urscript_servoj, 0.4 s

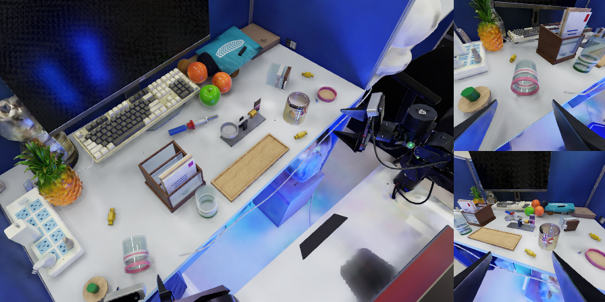R joints 8 0 2 -8 -17 -1, 228 -218 145, 90 41 -15, 42 -91 -3, 88. L joints 70 100 40 -34 71 95, 231 462 51, 87 -34 -34, -36 -93 2, 88. Camera 18 368 766, 44 -35 -83, -62 -78 0
servoj([0.1411, 0.0017, 0.0330, -0.1419, -0.2944, -0.0193]) # right
rq_move(0) # right
servoj([1.2217, 1.7451, 0.6914, -0.6014, 1.2422, 1.6668]) # left
rq_move(0) # left

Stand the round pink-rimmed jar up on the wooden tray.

servoj([1.0676, 1.7017, 0.5538, -0.0436, 1.2234, 1.1956]) # left
